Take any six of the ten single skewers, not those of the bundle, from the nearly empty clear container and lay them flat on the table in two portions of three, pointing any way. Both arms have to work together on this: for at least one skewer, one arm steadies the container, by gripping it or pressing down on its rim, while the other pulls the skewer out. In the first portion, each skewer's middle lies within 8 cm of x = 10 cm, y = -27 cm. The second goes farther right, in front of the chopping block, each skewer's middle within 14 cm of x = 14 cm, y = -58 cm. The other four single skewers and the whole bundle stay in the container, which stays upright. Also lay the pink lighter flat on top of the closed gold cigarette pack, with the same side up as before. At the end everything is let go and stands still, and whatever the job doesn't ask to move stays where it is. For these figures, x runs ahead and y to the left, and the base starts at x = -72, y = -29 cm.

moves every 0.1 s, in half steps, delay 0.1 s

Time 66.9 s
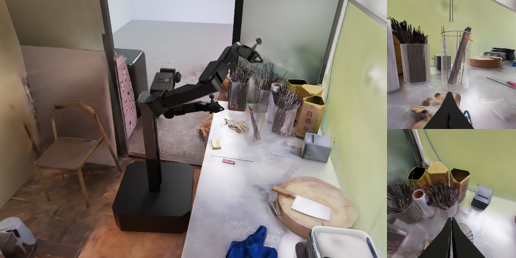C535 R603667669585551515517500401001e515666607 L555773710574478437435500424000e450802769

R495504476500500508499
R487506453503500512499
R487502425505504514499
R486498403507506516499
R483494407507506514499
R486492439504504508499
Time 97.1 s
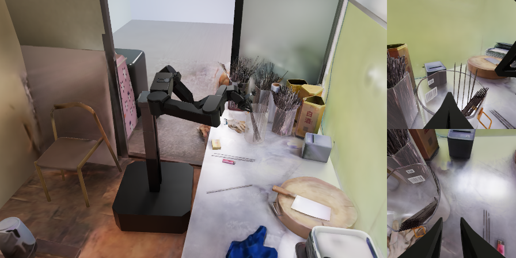C535 R590735640569572497488507401024e520700583 L595736669574498433433501426000e513785742

R497486544504494494500 L502522498
R496488542502494494500 L502524498
R498490534502496496500 L500524498
R498492528 L500522498
R497494524 L500526498
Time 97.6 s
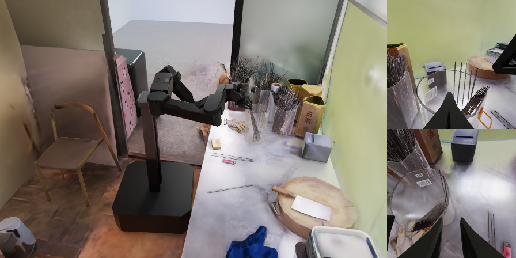C535 R590733645572569498488509401024e521701585 L595737669574498433433500426000e512786742

R499496518 L502530498
R499496518 L502532498
R499496518 L502532498504500506500
R497496518 L500524498
R499496512 L500518498
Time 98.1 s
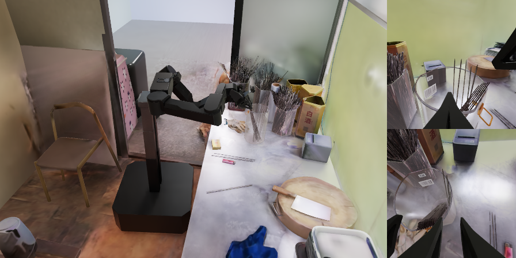C535 R590733646572569498489509401024e522701586 L595739669574498433433500426000e512786742

R498498506 L500518500
L500518500
L502516500
L500516498
L502516500
L500516498
L502516500
L502516500
R506508500 L502516500
R510516501 L502516500
R518524501 L502516500
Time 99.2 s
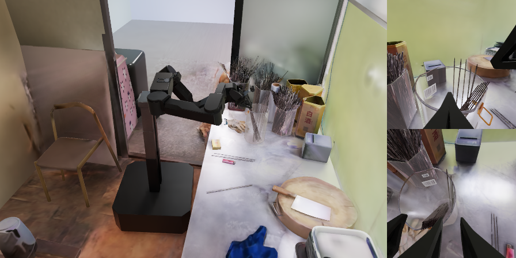C535 R590733648573568499491509401024e523701587 L595739669574498433433500426000e512786743

R526528498 L502516500
R532522492 L502516500
R529516490 L502516500
R521512491 L502516500
R518512493 L502516500
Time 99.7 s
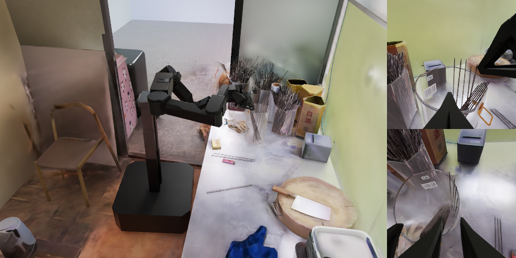C535 R595736649573569500491509401024e524704588 L595739669574498433433500426000e512786743

R518512493 L502516500
R520514493 L502516500
R517512491 L502516500
R516510493 L502516500
R516510493 L502516500
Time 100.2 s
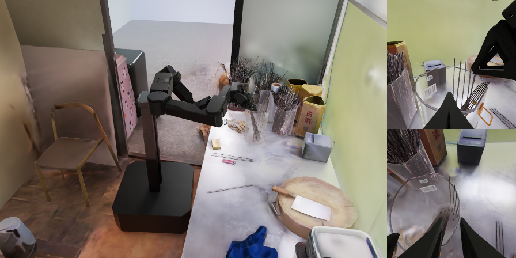C535 R598738648573569500491509401024e525705589 L595739669574498433433500426000e512786743

R512508493 L502516500
R506508494 L502516500
R504506494 L502516500
R504508494 L502516500
R504506494 L502516500
R504506494 L502516500
R504506494 L502516500
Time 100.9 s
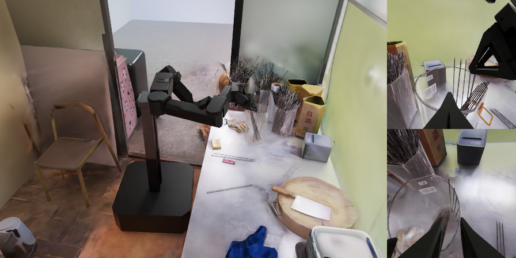C535 R599738648573569500491509401024e525706590 L595739669574498433433500426000e512786743

R502504496 L502516500
R502504498 L502516500
L502516500
L502516500
L502516500
L502516500
R502502498 L502516500
R504504496 L502516500
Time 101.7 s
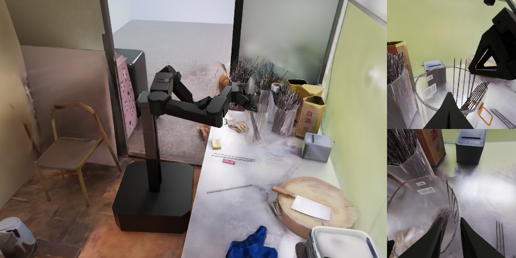C535 R599739648572569499490509401024e525706590 L595739669574498433433500426000e512786743

R502504494 L502516500
R502504496 L502516500
R502500496500500498476 L502516500
R500500496500500498476 L502516500
R500500496500500500488 L502516498
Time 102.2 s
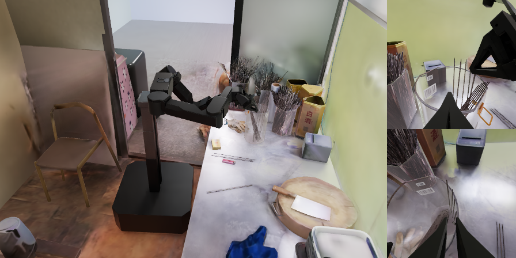C535 R600739648573569499491509401007e525707590 L595739669574498433433500426000e512786743

R498500496 L502516500
L502516500
L502516500
L502516500
L502516500
L502516500
L502516500
R500490498 L502516500
R500480502498500500499 L502516500
R500460506494500502499 L502516500
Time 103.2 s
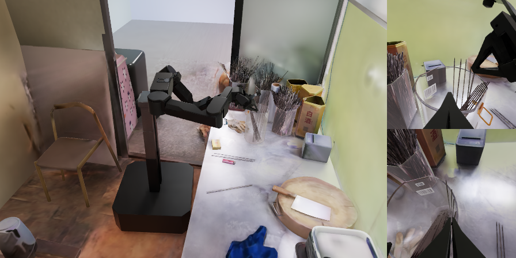C535 R600739647572569499491509401002e525705590 L595739669574498433433500426000e512786743

R503438512492500500499 L502516500
R507414516490502501499 L502516500
R504412526490500503499 L502516500
R505400524490498501499 L502516500
R505396516492500500499 L502516500
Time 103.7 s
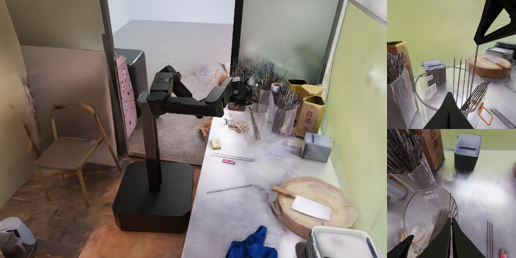C535 R599722649571571495490503400002e523691594 L595739669574498433433500426000e512786743

R506390508 L502516500
R505390510e482438529 L502516500
R504390508e480442529 L502516500
R506388506 L502516500
R502380508 L502516500
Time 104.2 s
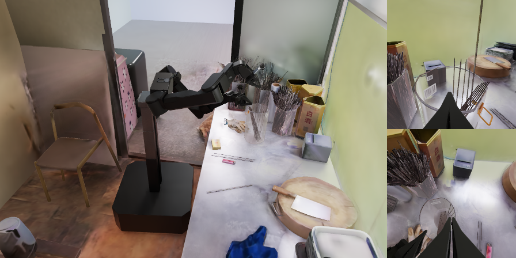C535 R600697649570571493491499400002e518674600 L595739669574498433433500426000e512786743

R502380508 L502516500
R504388508 L502516500
R506390506 L502516500
R506430504 L502516500
R504472504e487478523 L502516500
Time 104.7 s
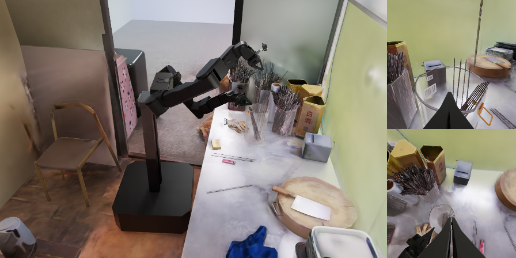C535 R600669650571570493491500400002e512661607 L595739669574498433433500426000e512786743

R502504506e495490510 L502516500
R502510504 L502516500
R500504508 L502516500
R500504508 L502516500
R500502508 L502516500
R500504508 L502516500
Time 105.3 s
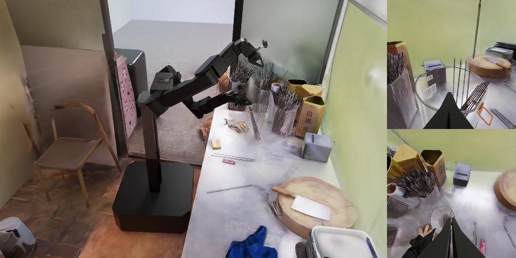C535 R600667650571570493490500401002e510658609 L595739669574498433433500426000e512786743

R500502506 L502516500
L502516500
L502516500
L502516500
L502516500
R497510478500498506499 L502512500
R491518456501496510499 L502508500
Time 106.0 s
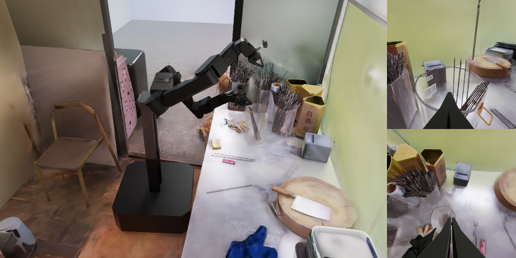C535 R600667651570571493491500400002e510658609 L595739669574498433433500426000e512786743

R488530433501498514499 L502504500
R485542417501500516499e474504437 L502498500
R488550425501500516499e475502445 L502494498
R488556437495498514499 L502490498
R485556451499496514499 L500484498
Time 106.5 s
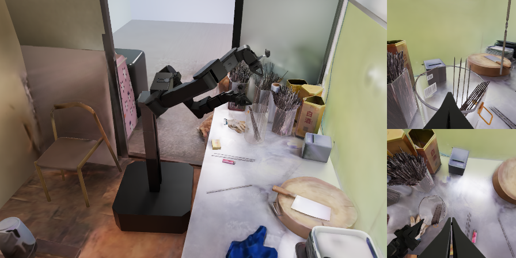C535 R598677638561579495494499400002e507659601 L595739669574500433433501426000e512786743

R485566453499496514499 L500480498
R490552463499498512499e486506473 L500478498
R492562462499498514499e489504477 L500466498
R491558454495498512499 L500454498
R485562451501498514499 L498442496496500496500
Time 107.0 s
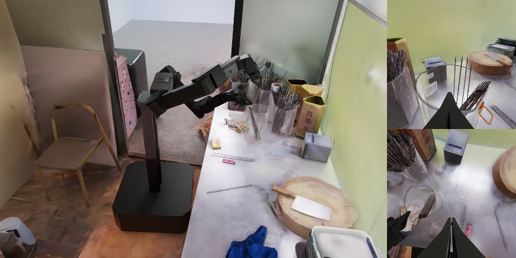C535 R596690631552585496498497400002e506662594 L595740669574503433433500426000e513785742

R490546459501500510499 L498442496494502492500
R490556463501498514499 L496436498494502492500
R488566465499496516499e493510478 L496432498494502494500
R487576451501498518499e490514475 L494418496494502492500e532468496
R491552450497502510499 L492426494493502490500e528472496
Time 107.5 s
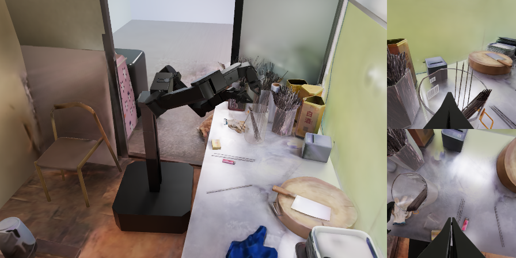C535 R594702624543590497501497400002e505665589 L597734670575505434434500425000e516782742

R490546459501500510499 L488438497495500490500
R488560465501496514499 L484456495496500494500
R485578453499498518499 L482456495496502492500
R487560459501500514499e497516480 L484458497498502492500
R487552459501500512499e495514482 L472460504498498492500
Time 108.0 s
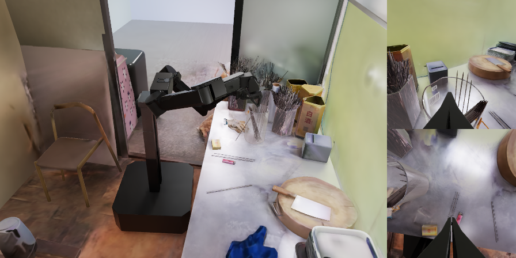C535 R592715615533594498504496400002e505669584 L596729670575504434434499425000e518780742

R487556457499498512499 L459456511496492492500
R487564445499498514499 L447456511495492490500
R489554453499500512499 L456470503496498492500
R489550449499502512499 L454474503496498494500
R489542443499500512499 L448470509496492494500
